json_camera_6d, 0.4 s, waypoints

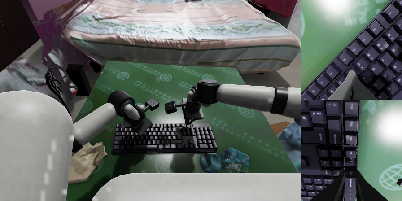R 165 89 652, -1 70 72, -3 -72 70, 14. L -32 119 643, 22 46 86, 72 52 -46, 0. Base. Camera 582, 1 -70 -72
{"right": {"position": [0.165, 0.089, 0.652], "rotation": [-1.000, 0.016, -0.023, -0.027, -0.717, 0.697], "gripper": 0.014}, "left": {"position": [-0.032, 0.119, 0.643], "rotation": [0.662, -0.717, 0.217, 0.717, 0.522, -0.462], "gripper": 0.000}, "base": [0.000, 0.000, 0.000]}

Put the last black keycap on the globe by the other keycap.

{"right": {"position": [0.181, 0.054, 0.684], "rotation": [-1.000, 0.004, -0.015, -0.014, -0.711, 0.703], "gripper": 0.007}, "left": {"position": [-0.034, 0.131, 0.644], "rotation": [0.663, -0.710, 0.239, 0.719, 0.514, -0.468], "gripper": 0.000}, "base": [0.000, 0.000, -0.001]}
